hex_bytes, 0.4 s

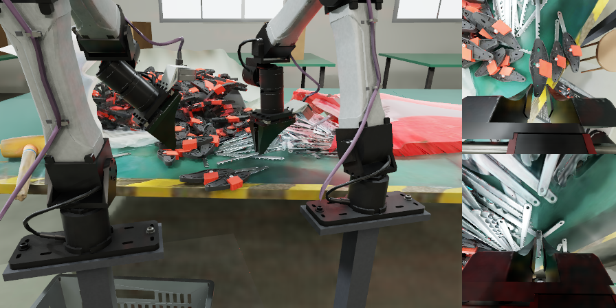R 77 292 807, 7 100 1, 47 -2 -88, 12. L -131 233 692, 62 71 32, 47 -1 -88, 29. Camera 316, 0 36 93, 100 0 0

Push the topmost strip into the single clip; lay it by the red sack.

8707FA6F37D76F07EDFFF800800800800800800FFF
